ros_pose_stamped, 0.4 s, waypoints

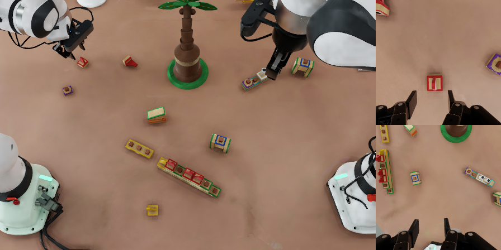R 187 -203 403, 0 0 -100, 86 -51 0, 42. L 484 426 73, -1 0 -100, -82 57 1, 50. Camera -236 -6 1048, 40 2 -92, 0 -100 -2
right_pose: {position: {x: 0.1873, y: -0.2031, z: 0.4032}, orientation: {x: 0.870, y: 0.493, z: 0.001, w: 0.001}}
right_gripper: {position: 0.0422}
left_pose: {position: {x: 0.4835, y: 0.4256, z: 0.0731}, orientation: {x: 0.461, y: -0.887, z: -0.003, w: 0.002}}
left_gripper: {position: 0.0503}

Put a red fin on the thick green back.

right_pose: {position: {x: 0.1870, y: -0.2033, z: 0.4032}, orientation: {x: 0.869, y: 0.494, z: 0.001, w: 0.001}}
right_gripper: {position: 0.0425}
left_pose: {position: {x: 0.4805, y: 0.4236, z: 0.0159}, orientation: {x: 0.469, y: -0.883, z: 0.001, w: 0.002}}
left_gripper: {position: 0.0501}
